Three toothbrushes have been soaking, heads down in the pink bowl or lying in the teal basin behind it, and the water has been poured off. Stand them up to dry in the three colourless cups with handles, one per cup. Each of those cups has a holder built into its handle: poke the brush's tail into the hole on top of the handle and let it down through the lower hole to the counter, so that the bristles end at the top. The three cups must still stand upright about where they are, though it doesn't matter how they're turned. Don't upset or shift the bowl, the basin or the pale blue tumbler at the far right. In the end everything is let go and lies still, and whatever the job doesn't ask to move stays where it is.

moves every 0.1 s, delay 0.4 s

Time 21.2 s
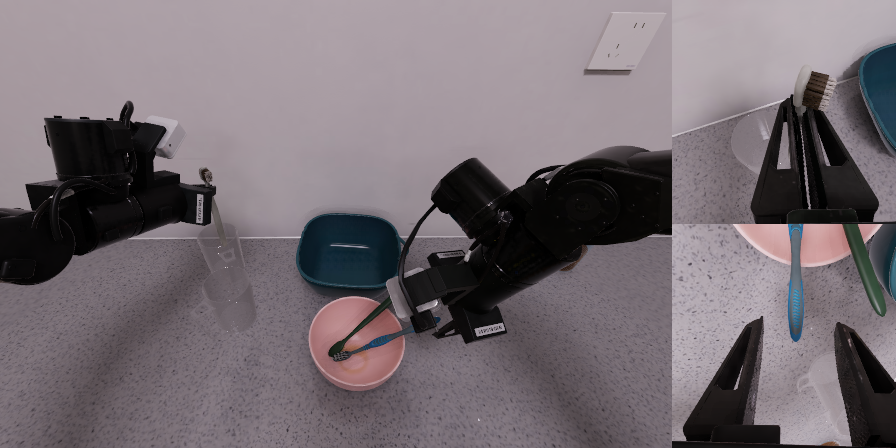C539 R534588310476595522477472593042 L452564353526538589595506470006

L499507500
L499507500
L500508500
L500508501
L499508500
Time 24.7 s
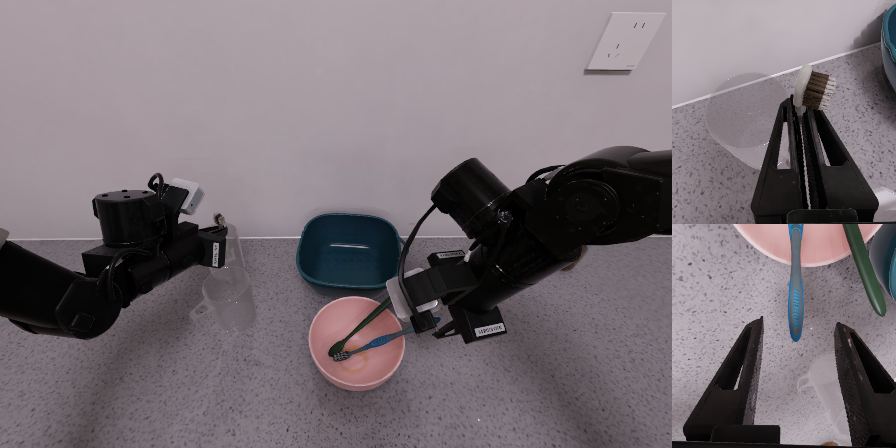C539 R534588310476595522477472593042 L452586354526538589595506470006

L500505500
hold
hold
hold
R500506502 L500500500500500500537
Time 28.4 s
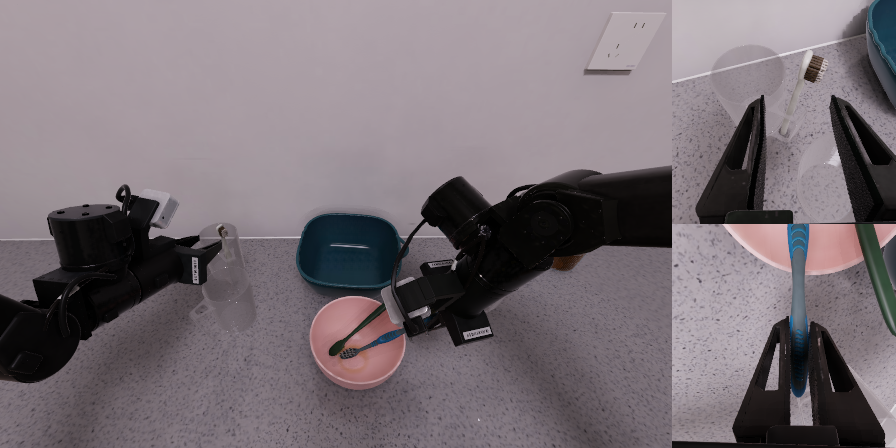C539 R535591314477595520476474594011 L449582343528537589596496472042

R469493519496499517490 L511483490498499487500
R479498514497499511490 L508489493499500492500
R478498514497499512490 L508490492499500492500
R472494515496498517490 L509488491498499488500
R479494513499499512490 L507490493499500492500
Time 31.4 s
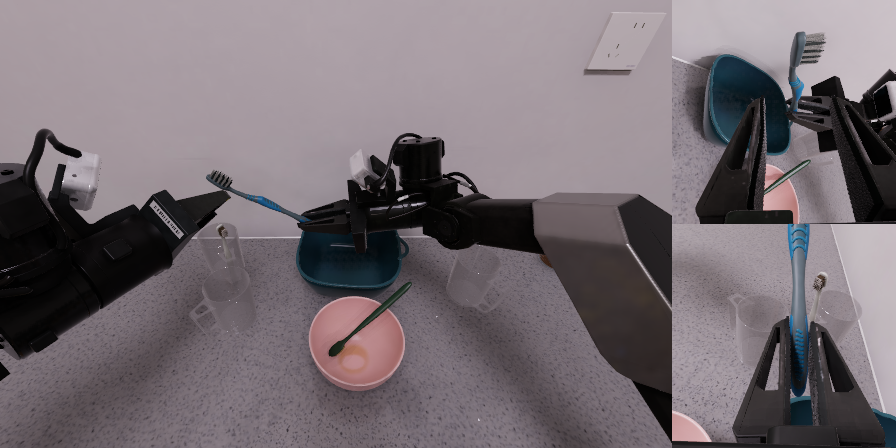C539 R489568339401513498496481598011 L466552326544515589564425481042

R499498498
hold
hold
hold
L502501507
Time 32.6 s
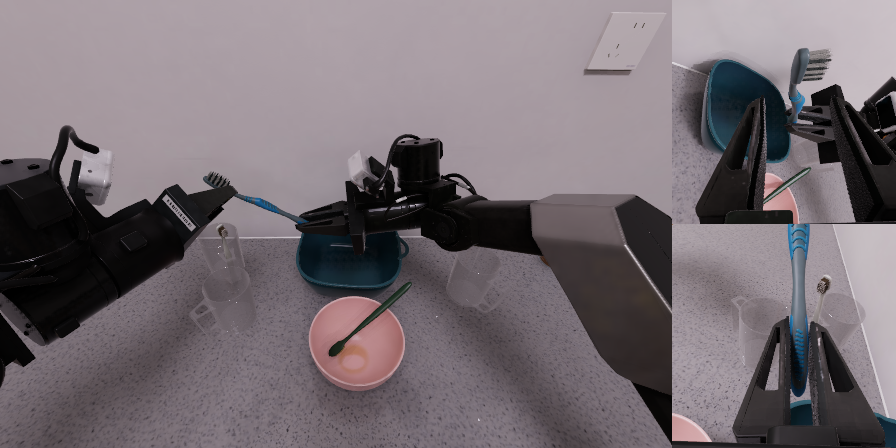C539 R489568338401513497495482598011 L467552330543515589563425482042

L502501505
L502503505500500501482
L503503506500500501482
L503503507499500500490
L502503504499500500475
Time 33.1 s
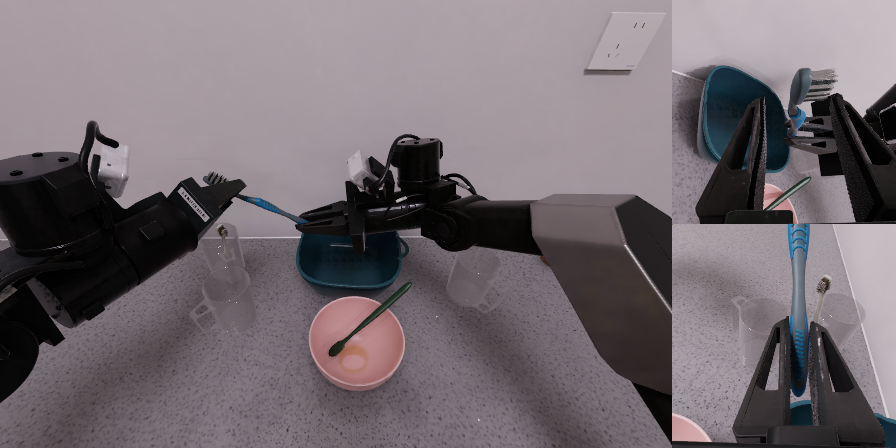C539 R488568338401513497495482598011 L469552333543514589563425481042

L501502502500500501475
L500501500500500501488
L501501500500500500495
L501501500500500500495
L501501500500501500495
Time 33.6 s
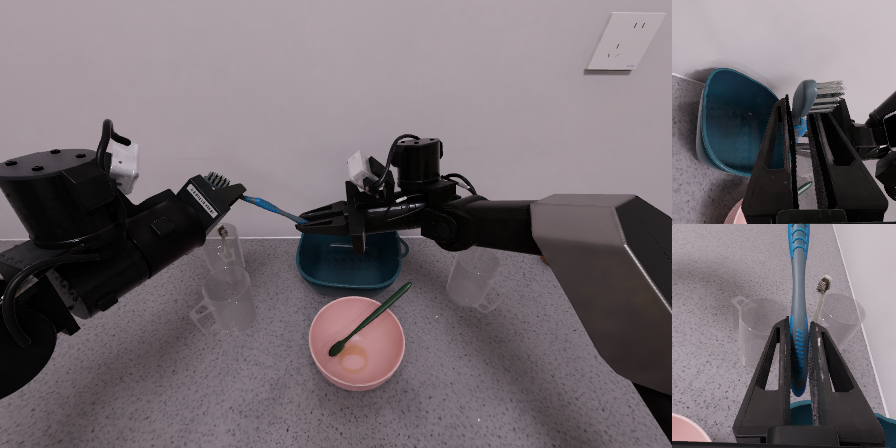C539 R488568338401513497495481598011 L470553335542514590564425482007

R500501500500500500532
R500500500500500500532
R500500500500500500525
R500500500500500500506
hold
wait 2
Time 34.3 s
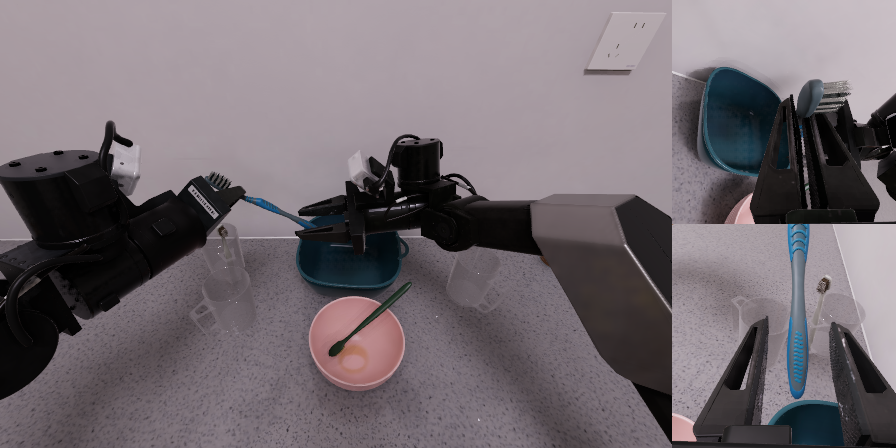C539 R489568338401513497495481598041 L470553336542515589564425482007

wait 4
R505499501 L499499498
R510499501 L498499496500500501495
R519496499502500498500 L495500494500500503495
R528493499505501497500 L493500493499500505495
R531486495509502494500 L490501492498499507495
R530483491513503492500 L486501492498499509495
R527479487515503491500 L484501494498499511495
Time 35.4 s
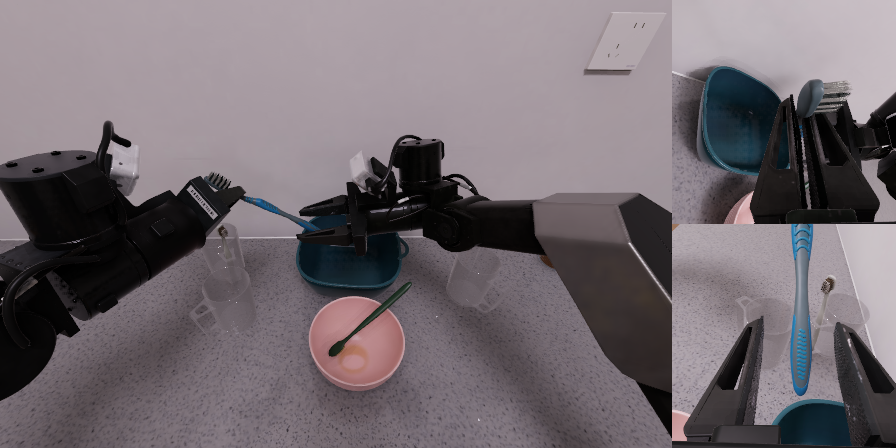C539 R491568337401514496493481598041 L470553334543515589564426481007

R525479486515502490500 L483501495498499513495
R525479486515502490500 L484501495498499513495
R526480486516503490500 L484499495498499513495
R526480485516503490500 L483499495498499513495
R526480484516503490500 L483499495498499513495
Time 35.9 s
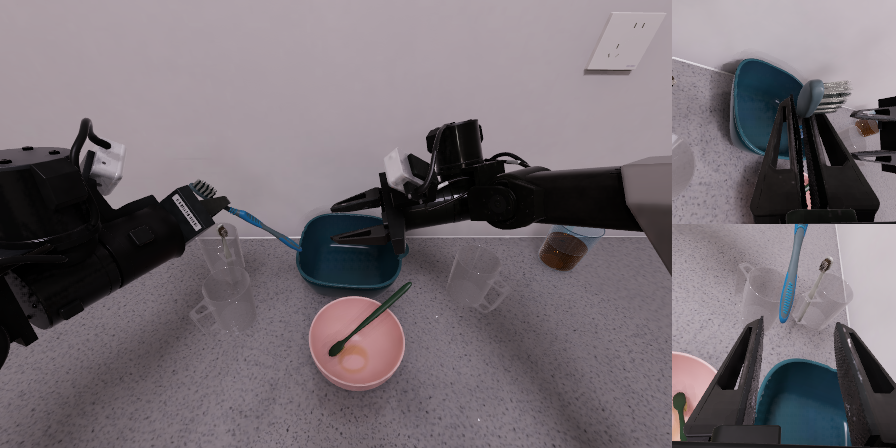C539 R503563331404528502491461592041 L464555331539526588577438484007

R526480485517503490500 L483499494498499513495
R526480484516502489500 L483500494498499512495
R525480484516502490500 L482500494498499512495
R525480485517502490500 L482500493498498513495
R526481484517503490500 L483499492498498513495
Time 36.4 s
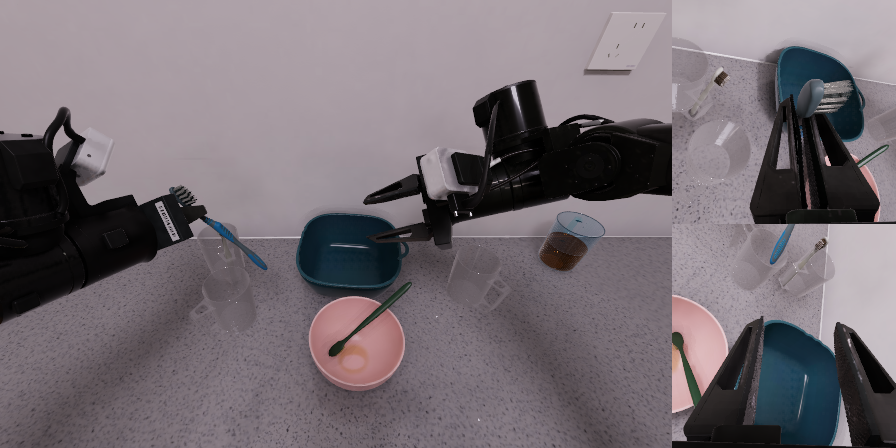C539 R514555324411543516484439578041 L457557328532538587589457485007

R526481484516503490500 L484499492498499513495
R524481484516502490500 L485501493498499511495
R521483487514502492500 L488502494498499509495
R516487489510501494500 L491502496499499507495
R513490491508501495500 L494501497500499504495
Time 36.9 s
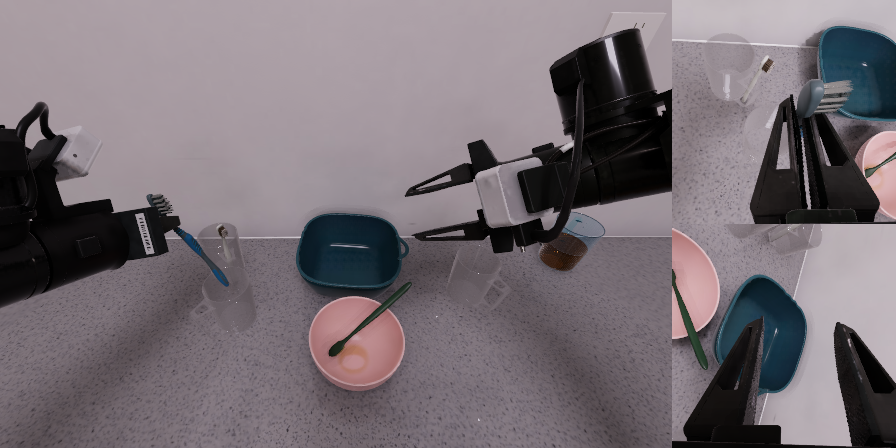C539 R526548317421553532473424559041 L449558325522547586597478487007

R512492493507501495500 L495502498500499503495
R510494494506501496500 L495503498
R508494495506501497500 L496503498499500502495
R507495496505501497500 L496502498
R506496497503501498500 L497501499500499502495
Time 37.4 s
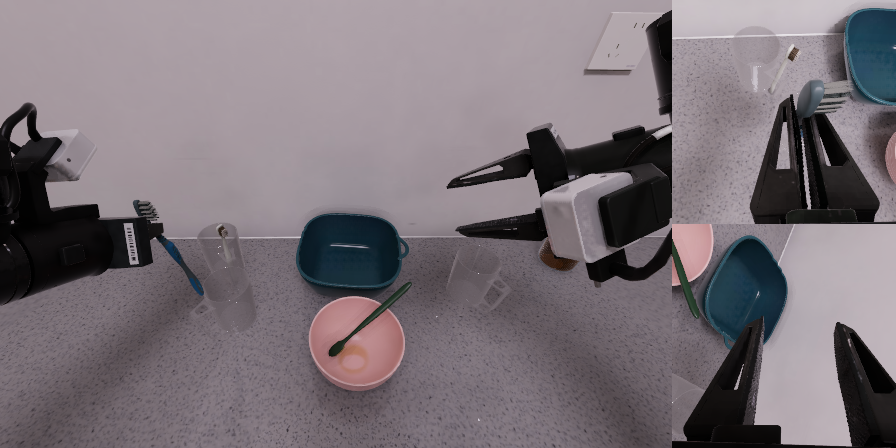C539 R533542312428555543464418545041 L446558323517550585598488488007

R505497497503500498500 L498502499
R506497497504500497500 L498504498
R506497497504501497500 L498504499
R504497498 L499502499
R501499499
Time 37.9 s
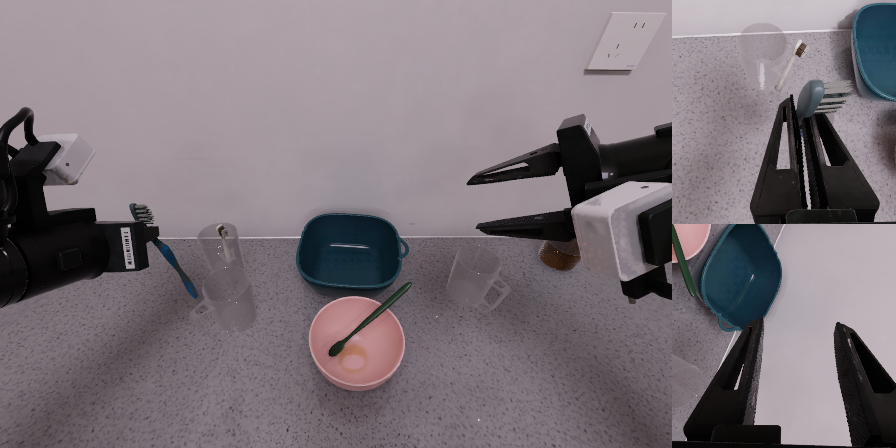C539 R536540310431555547461417540041 L444559323515551585599490489007

hold
hold
hold
L499504500
L500506500
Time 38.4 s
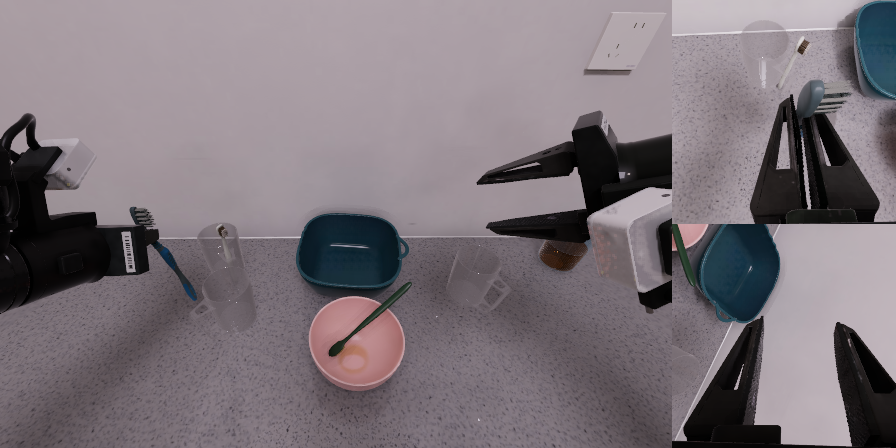C539 R538539309433555550460417538041 L444560323515551585599490489007

L500508499
L500508499
L500509499
L500508500
L500509500
L500509501
L500509500
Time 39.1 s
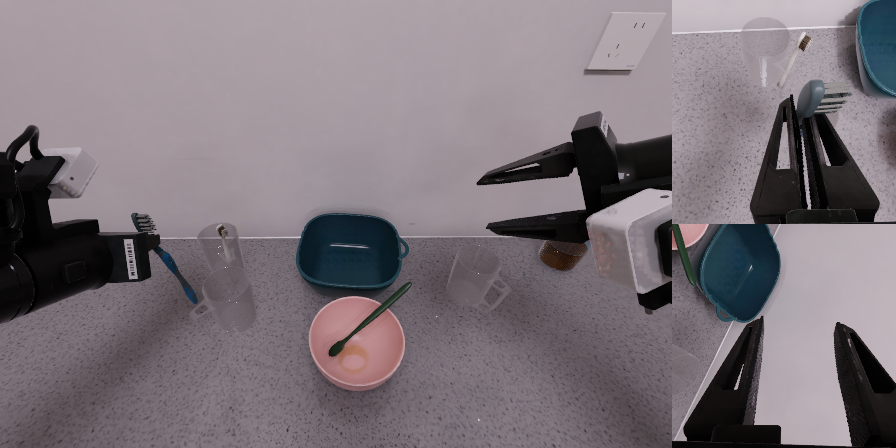C539 R538539309433555550460417538041 L444563322515550585599490489007

L500508500
L500508501
L501508501
L501509500
L500509500
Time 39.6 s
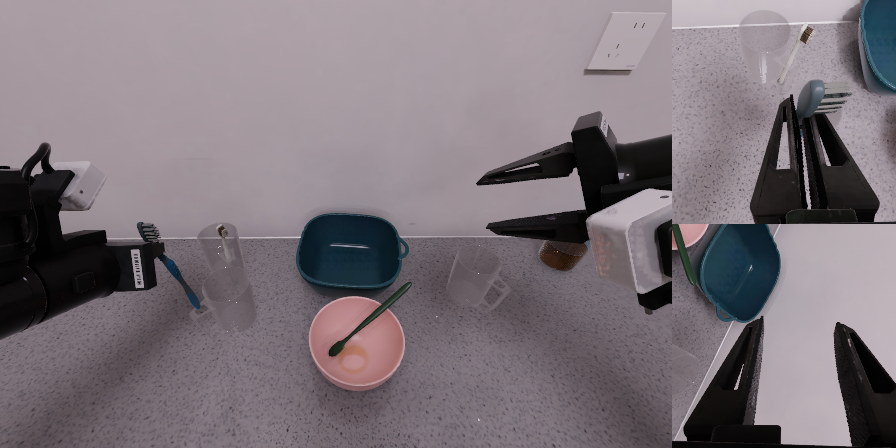C539 R538539309433555550459417538041 L444566322515550585599490489007

L500509501
L500509501
L500509500
L500508500
L501509500
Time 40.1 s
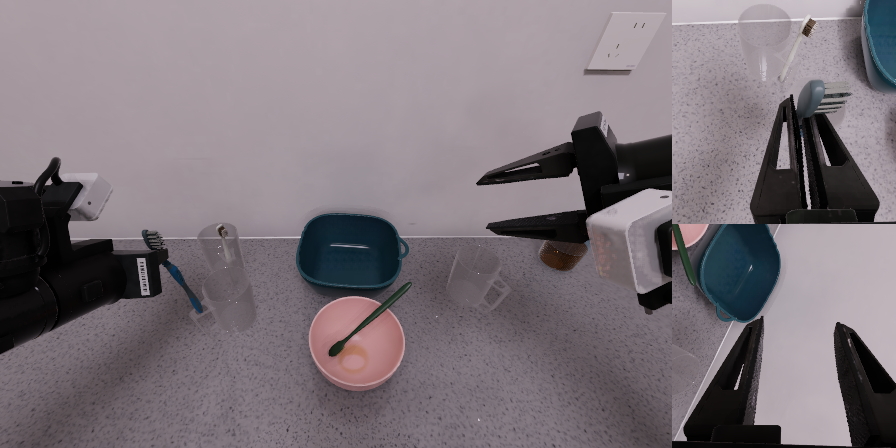C539 R538539309433555550459417538041 L444569323514550585599490489007

L501509501
L500509500
L500509500
L500509500
L500508501
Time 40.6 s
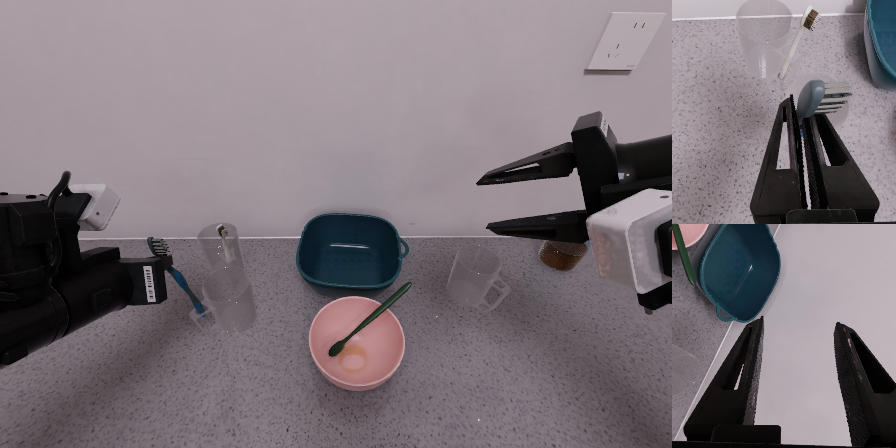C539 R538539309433555550459417538041 L445573323514550585599490489007

L500508501
L501509501
L501509500
L500509500
L500509500
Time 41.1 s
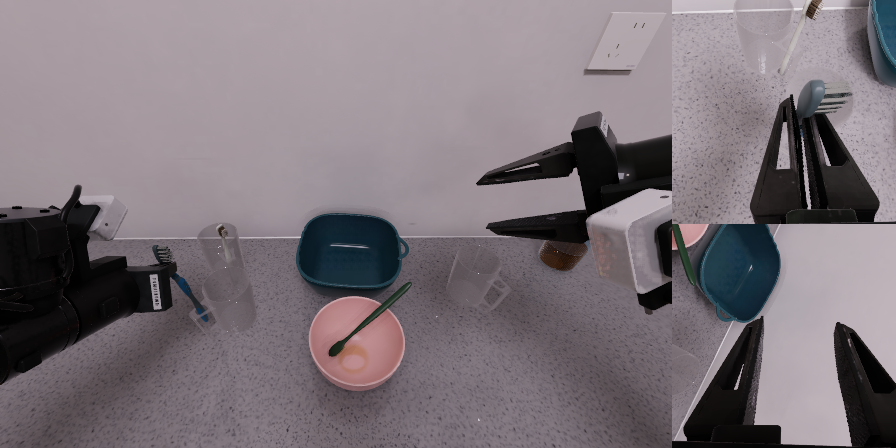C539 R538539309433555550459417538041 L445576323514550585599490489007

L500509500
L500509500
L500508500
L500508500
L500509500
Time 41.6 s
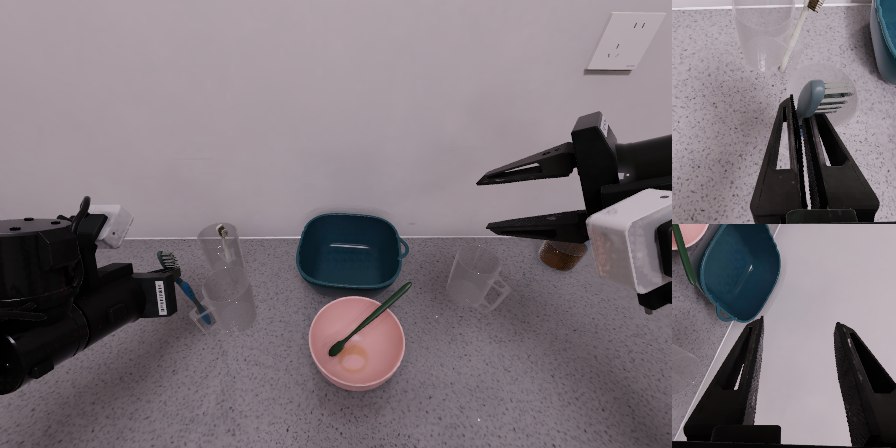C539 R538539309433555550459417538041 L445579323514550585599490489007

L500509500
L501509500
L500509500
L500509501
L500509500
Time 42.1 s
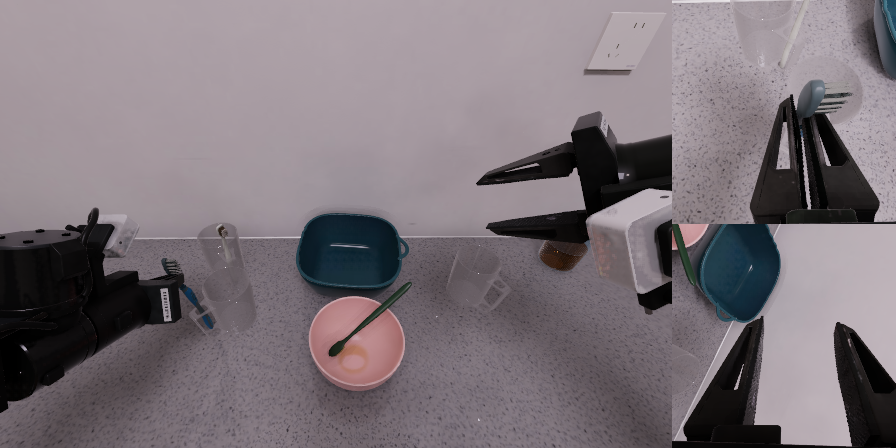C539 R538539309433555550459417538041 L445582323514550585599490489007

L501509500
L501509500
L500508500
L500506500
L500503500
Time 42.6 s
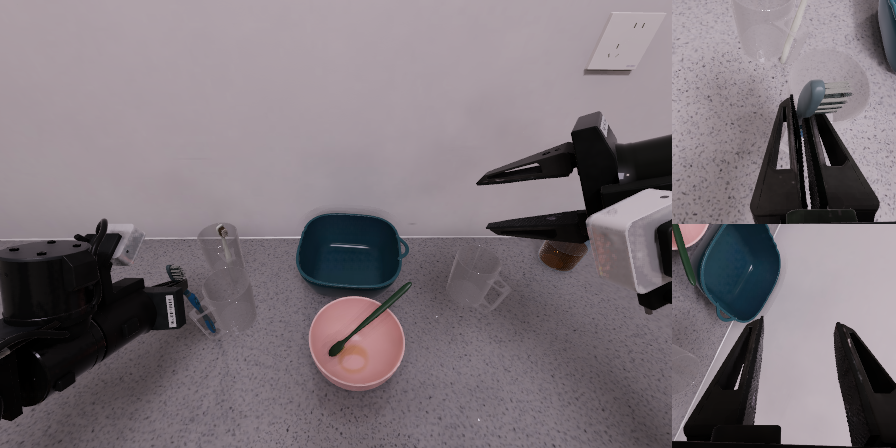C539 R538539309433555550459417538041 L445586323514550585599490489007

hold
hold
hold
L500501500499500499537
L500501500499500499537
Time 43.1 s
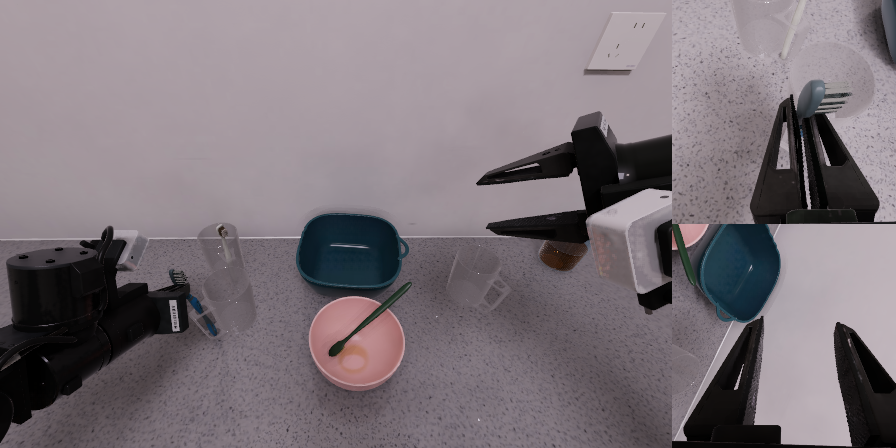C539 R538539309433555550459417538041 L445588324514550585599490489007

L500500500500500500527
L500499500500500500507
L500500500
hold
hold
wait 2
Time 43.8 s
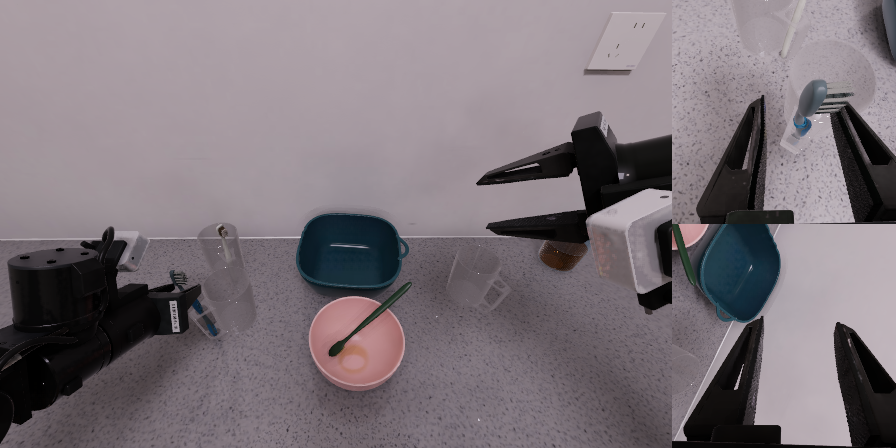C539 R538539309433555550459417538041 L445588323514551585599490489041

L500497496
L499494491
L500489483501501500500
L501486476501502500500
L514488478502507501500
L526490483504511501500
L536496491504514502500
L539500496504515502500
L538502499504513501500
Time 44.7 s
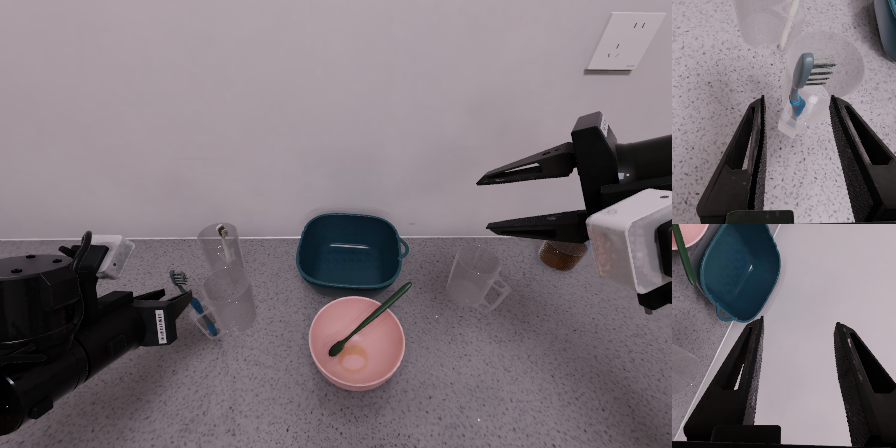C539 R538539309433555550459417538041 L446583316517549585599491486041

L537505500503513502500
L539505500503514502500
L539504501503514502500
L540504503504513501500
L540504504504513501500
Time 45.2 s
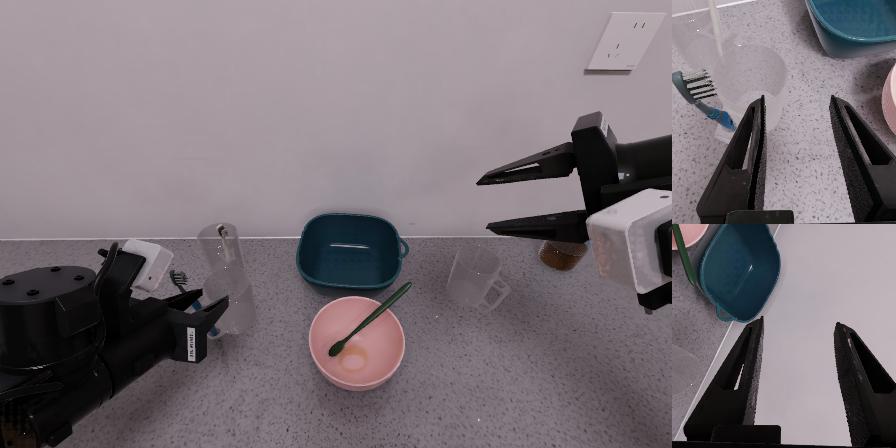C539 R538539309433555550459417538041 L463582314534544583593496464041

L541506504504513502500
L526503502502508501500
L526504502502509501500
L532503504503511501500
L540506505504512502500
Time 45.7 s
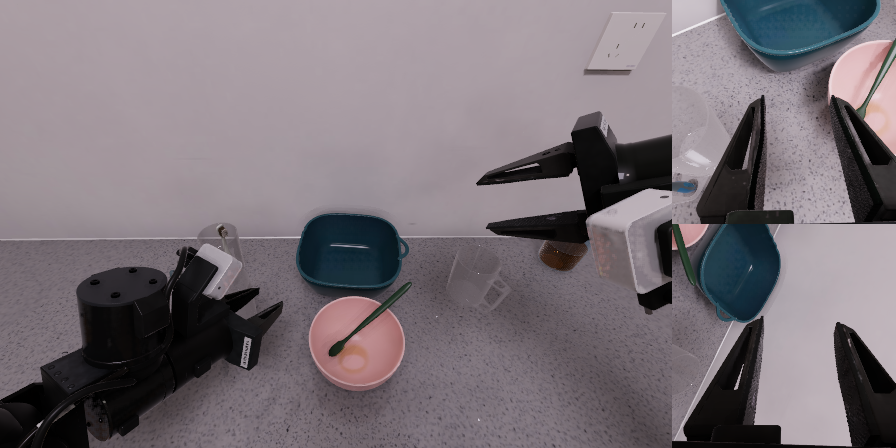C539 R538539309433555550459417538041 L482584315551540577583501444041

L527505503503508501500
L528505503502509501500
L533505505503511501500
L537505506504512501500
L527507503502508502500
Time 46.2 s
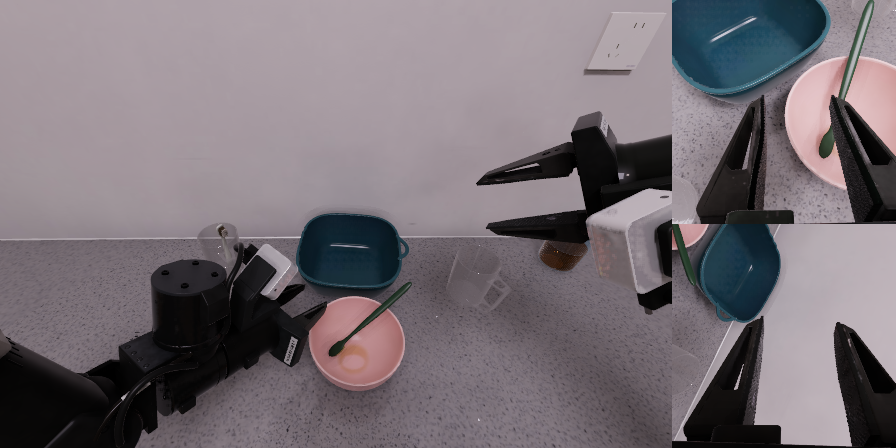C539 R538539309433555550459417538041 L496586317561538569573506432041

L522506504502506501500
L521505504502506501500
L519505504502506501500
L516505502501505501500
L513504502501504500500
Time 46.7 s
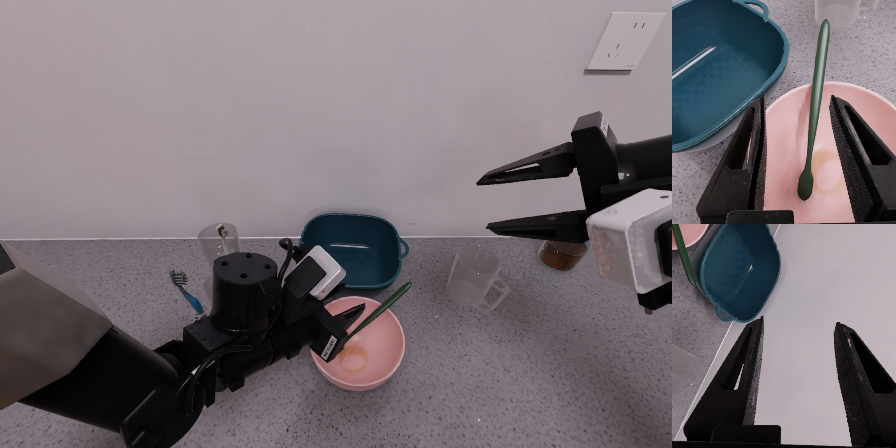C539 R538539309433555550459417538041 L509587319570535561562511422041

L511504502501503500500
L507503501
L507503501500502501500
L507503501
L508504502500502500500
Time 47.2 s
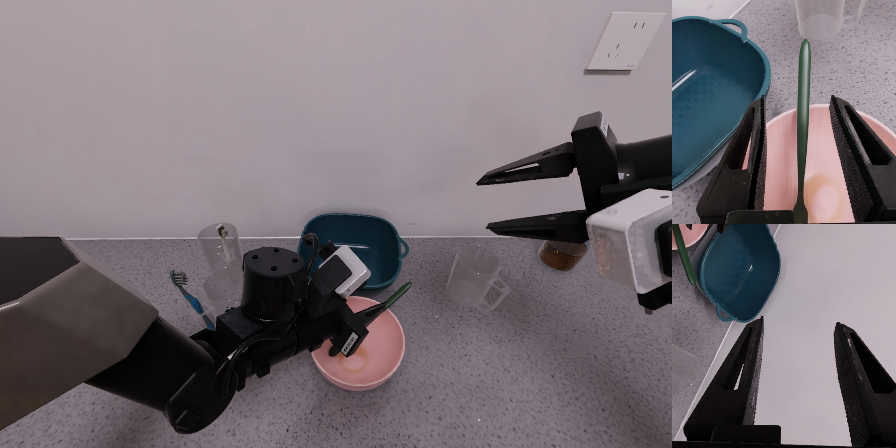C539 R538539309433555550459417538041 L516589320574534557557513419041

L508504501
L505503500
L503502499
hold
hold
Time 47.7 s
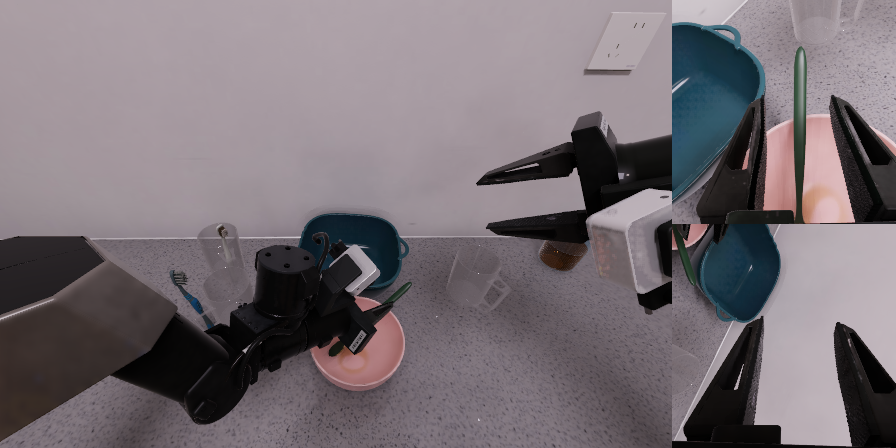C539 R538539309433555550459417538041 L519590322575534556555513418041

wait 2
L504504503
L507507506
L511512509500501501500
L513513509
L512511508
L510509506
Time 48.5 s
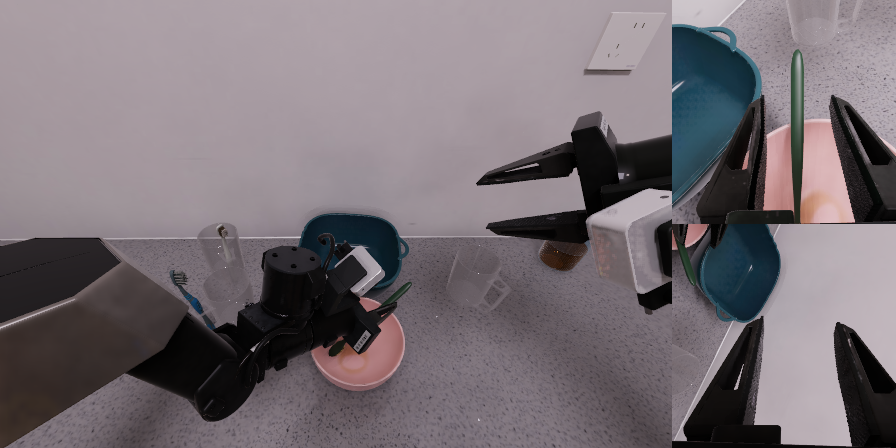C539 R538539309433555550459417538041 L521591323576534556555513417041

L508507505
L506506505
L505506504
L504504503
L504504503500500501483
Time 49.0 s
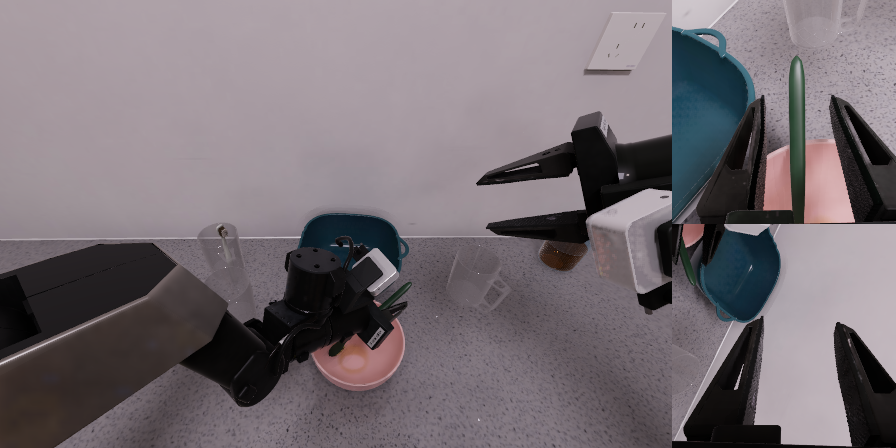C539 R538539309433555550459417538041 L526596326576535555553514417041

L504504504500500501483
L504504504500500500490
L502503502499499500474
L501502501499499500475
L500500500500500500488
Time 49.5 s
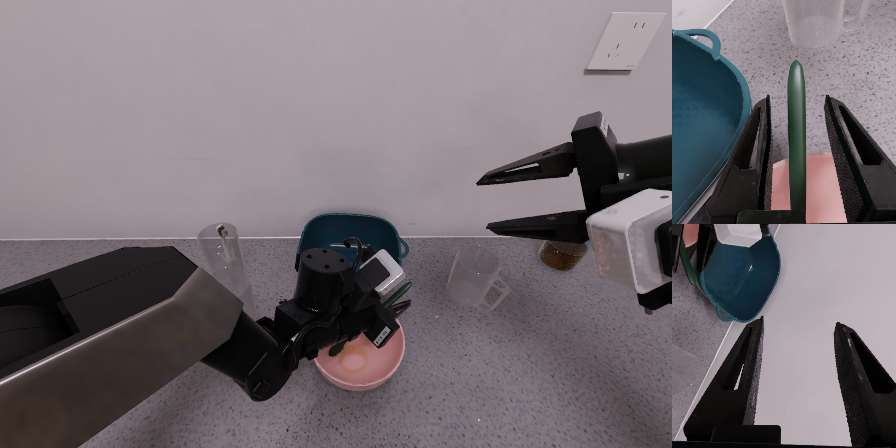C539 R538539309433555550459417538041 L528598328576535554553514416026

L500500500500500500491
L500500500500500500491
L500500500500500500491
hold
hold
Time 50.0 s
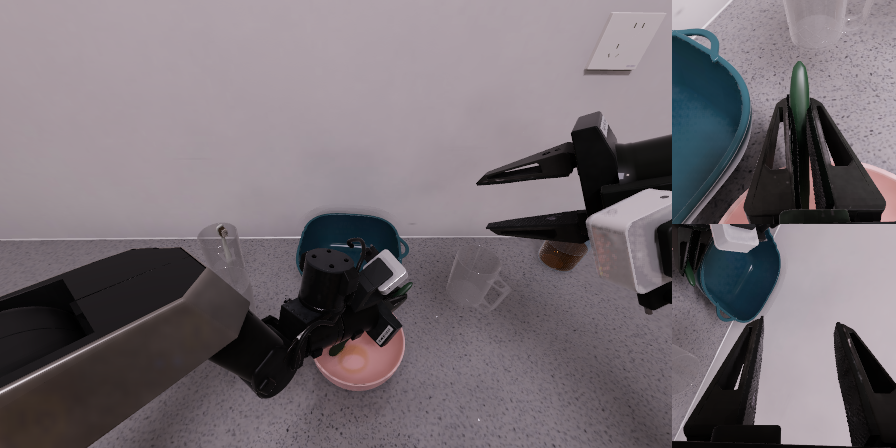C539 R538539309433555550459417538041 L529599328576536555553514417011

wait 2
R498502499 L501495501
R496504499 L502490501
R492509497500500499500 L505477503
R488512496500500498500 L508465505
R483518494499499497500 L509457506501499498490
R479521493499499497500 L509457506500499498490
R477524492499499496500 L505468504495497498490
R475526492499499496500 L501476504491495497490
R475526492499499496500 L495487502487494497490
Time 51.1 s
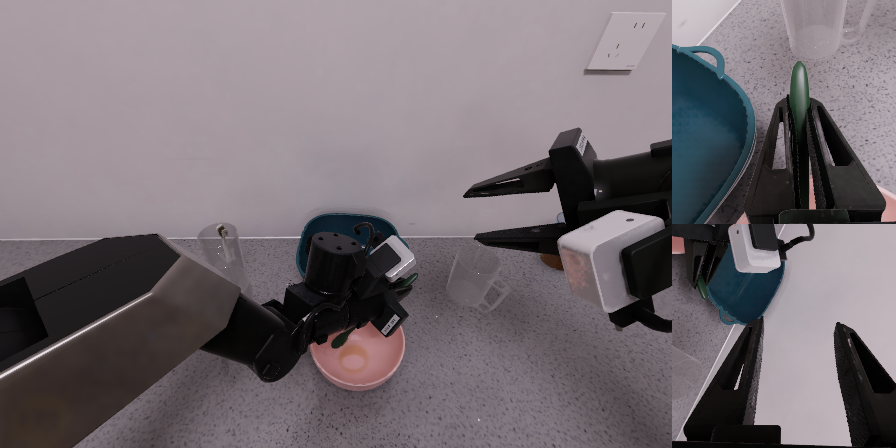C539 R534543308435556551457417537041 L531590329576537554553514416011

R475527492498499496500 L493493501484493497490
R475527492498499496500 L491496501483492497490
R476526492499499496500 L491495502484491496490
R480522493499498496500 L490495502484491496490
R484518494499499497500 L489496503483492497490
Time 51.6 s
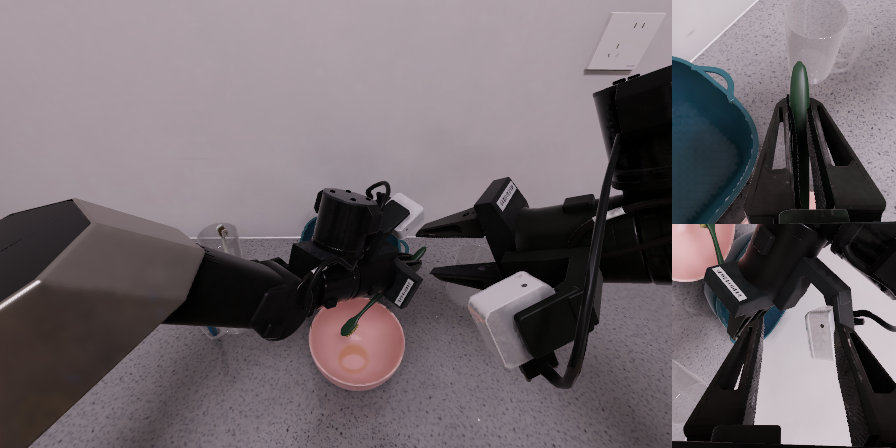C539 R523555305439561550452421538041 L532582330573545552560495420011

R489512497 L489495503483492497490
R491509497 L490495503483491496490
R495505498 L491497502483492496490
R498503499 L491497502483492496490
L490498503483492497490
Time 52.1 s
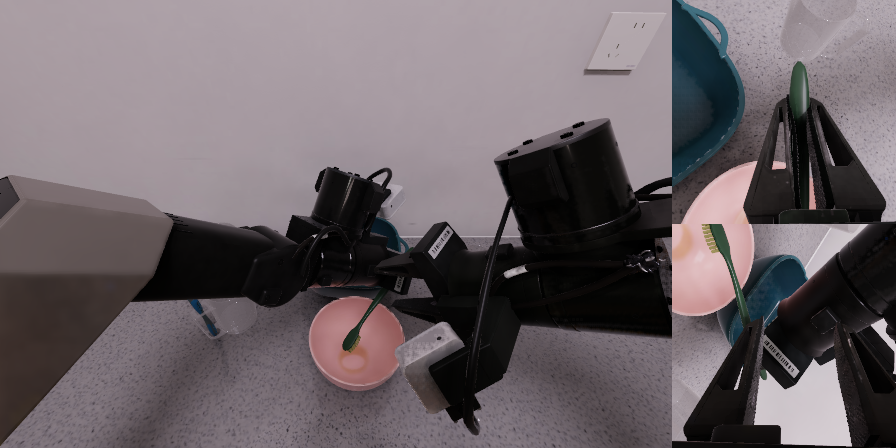C539 R515564303441564549448424538041 L527581330568557546570469436011

L490499502482492497490
L491499502483492496490
L491499503484492497490
L493499503490495498490
L494499503490495498490
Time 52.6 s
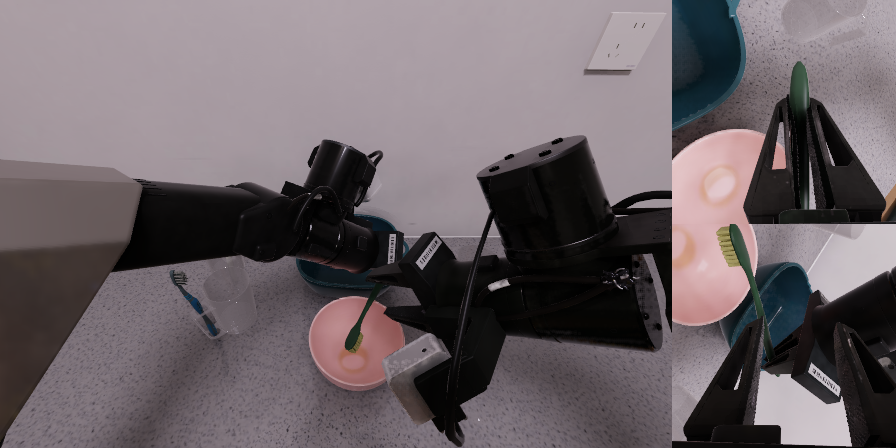C539 R514565302441565549447424538041 L523580329566567536575448460011

L493499501486494497490
L493499502489494498490
L494499503493496499490
L497499501496498499490
L499499502
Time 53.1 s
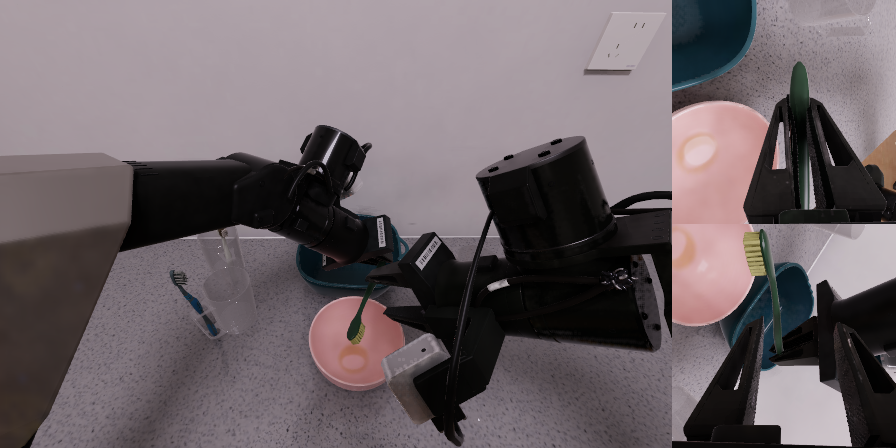C539 R513565302441565549448424538041 L520580329565571525576437482011

hold
hold
hold
hold
R498505504500499499500
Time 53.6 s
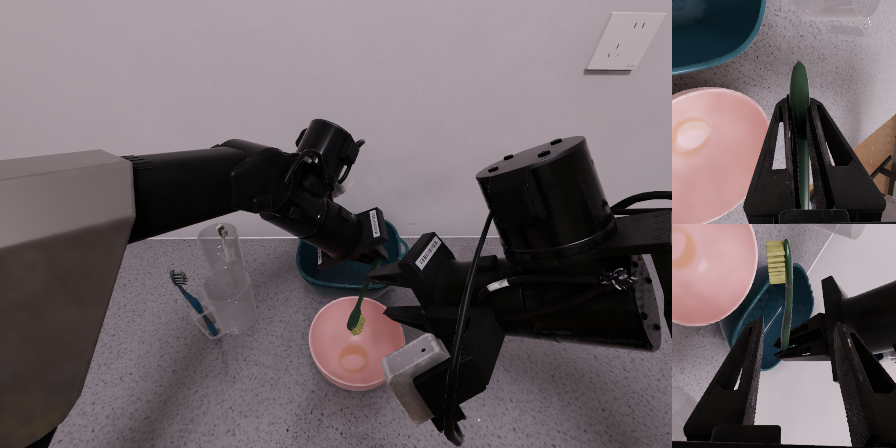C539 R513565302441565549448424538041 L519580330565572523576436488011

R495510507
R493513509
R493512509
R493509508
R494506506
R495505505501499500500
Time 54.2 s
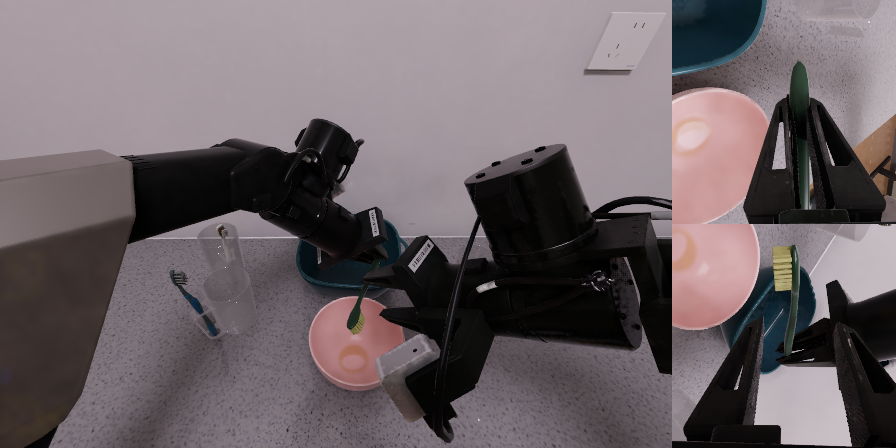C539 R512568304442565548447424538041 L519580330565572523576436489011

R497503504
R498503503501500500483
R497504504501500499483
R496504504500500499489
R497504503500500499474
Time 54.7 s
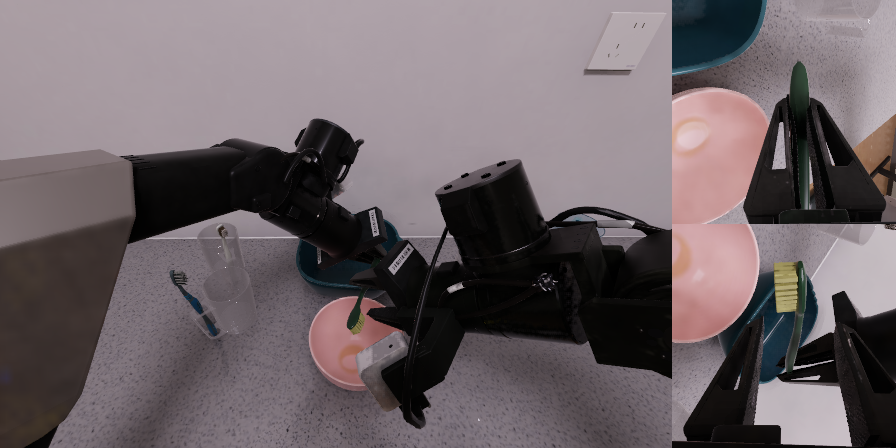C539 R509571306442565548446424537041 L519580330565572523576436489011

R499501502500500500475
R500500500500500500488
hold
hold
hold
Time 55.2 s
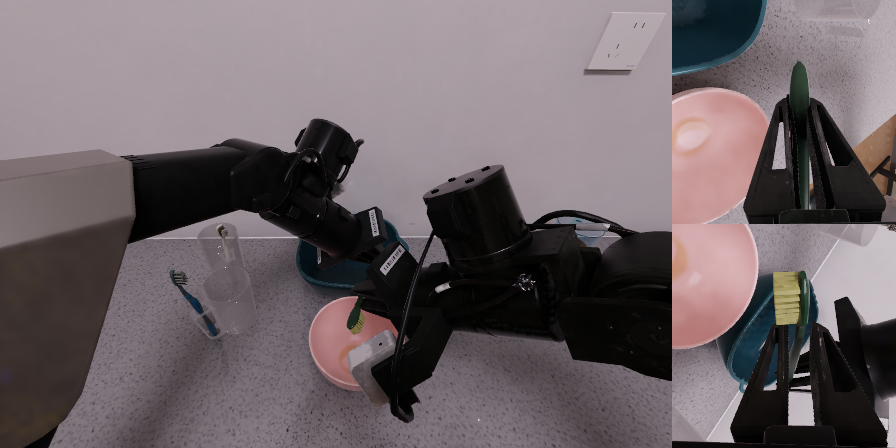C539 R508573308442565549446424537005 L519580330565572523576436489011

L500500500500500500532
L500500500500500500532
L500501500500500500525
L500501500500500500506
hold
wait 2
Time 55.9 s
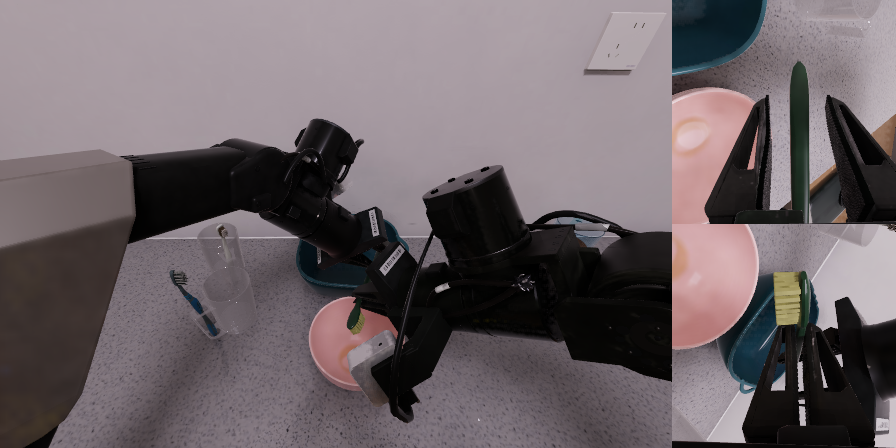C539 R508573308442565549446424537005 L519580330565572523576436489041

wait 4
L498497499
L495494498
L490488496
L485482495
R504497500499500501496 L482478494
R508494500499501502496 L480477493
R519491505496503505496 L484481494
R528486510493505508496 L488486495
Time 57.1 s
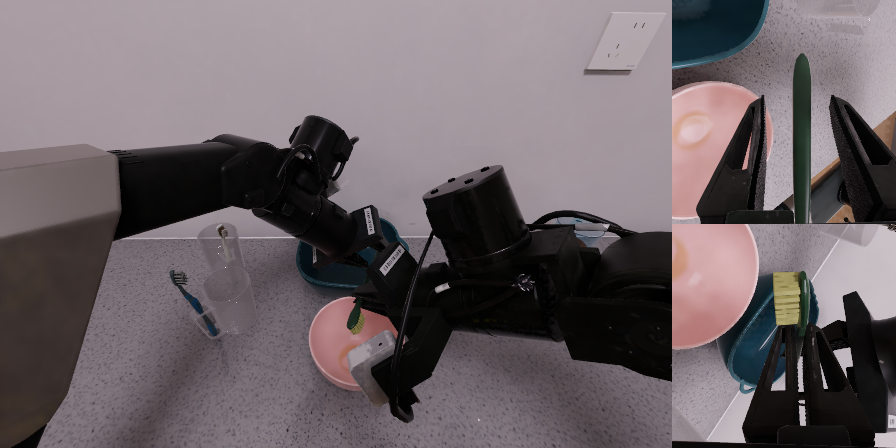C539 R508573308442565549446424537005 L516577329565572523576435490041

R535486517490508509496 L495493497
R535487520489508510496 L498498499
R527491517493506507496
R528492518492507507496
R529491517489507510496
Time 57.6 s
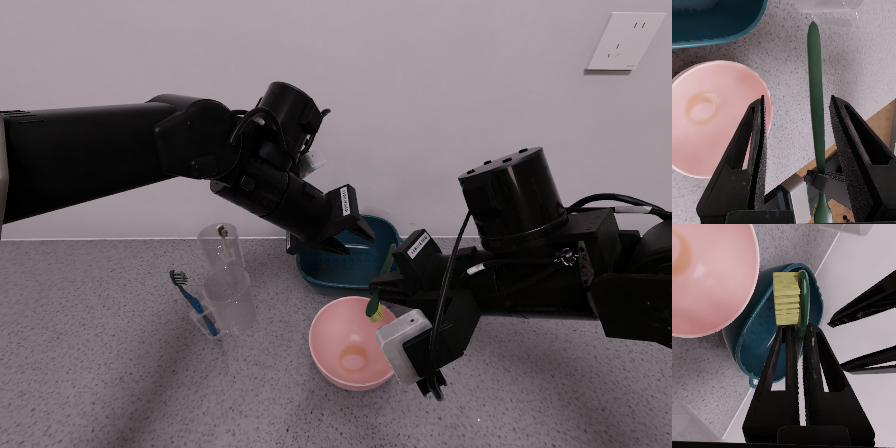C539 R516569310438565544455424548005 L509569327565572524575435490041

R526493516493507507496
R527494516492507507496
R528493515488507511496
R524495515493507507496
R525497514492507507496
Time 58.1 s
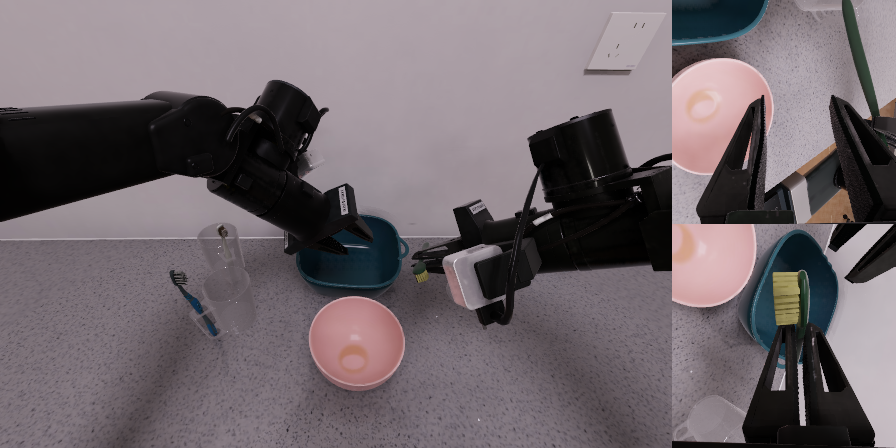C539 R530565318433562542472427563005 L509569327565572523576435489041

R528496513488507510496
R536495519487509511496
R535496519486510512496
R533497517486510512496
R533498515487509512496
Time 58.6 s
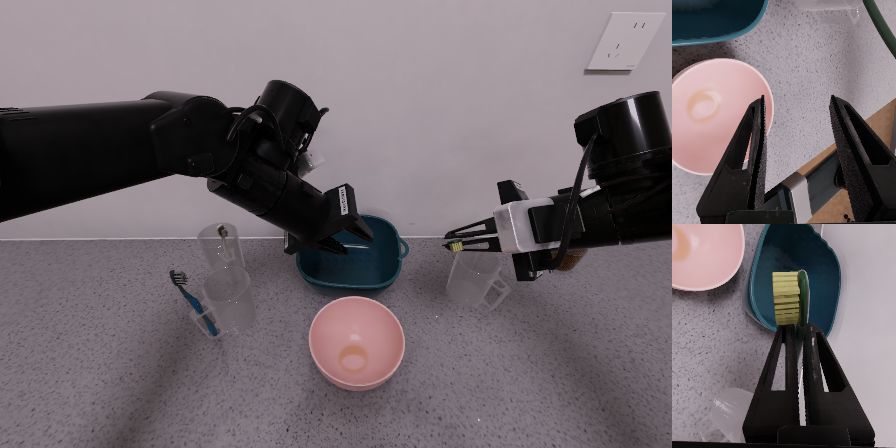C539 R541562323427556538491436577005 L509569327565572523576435489041

R532499513487509512496
R531500513486509511496
R529500511486509512496
R528500510486509512496
R519501506492505507496
